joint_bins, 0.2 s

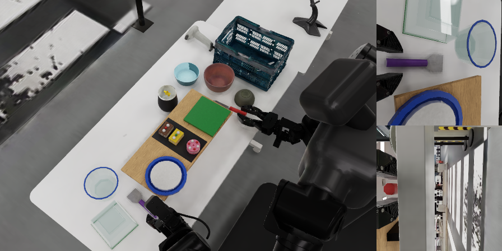R joints -17 -34 102 -49 133 73 51, 358 -265 38, 99 4 -13, -4 100 0, 30. L joints 13 59 -19 -111 68 25 21, 402 307 67, 63 -15 -76, -14 -99 8, 34. Camera 91 552 1332, 28 -42 -86, -83 -55 0

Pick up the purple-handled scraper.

128 129 128 129 127 128 128 79 128 128 128 128 128 128 128 88
